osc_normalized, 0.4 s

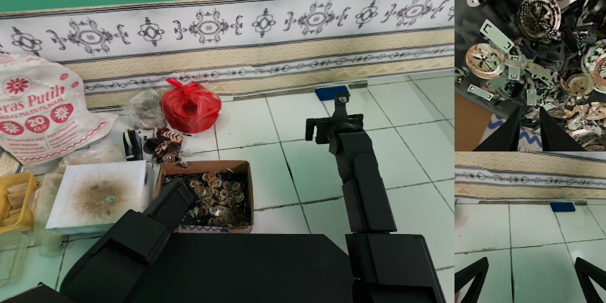R 611 -277 352, 85 -10 -52, -1 -99 17, 99. L 414 168 60, -11 -9 -99, 62 -78 0, 21. Base. Camera 218 25 835, 50 0 -86, 1 -100 1

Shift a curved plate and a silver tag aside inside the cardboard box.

[0.000, 0.000, 0.000, 0.000, 0.000, 0.000, -0.98, 0.018, 0.001, 0.000, -0.002, 0.003, 0.013, 0.57, 0.000, 0.000, 0.000]
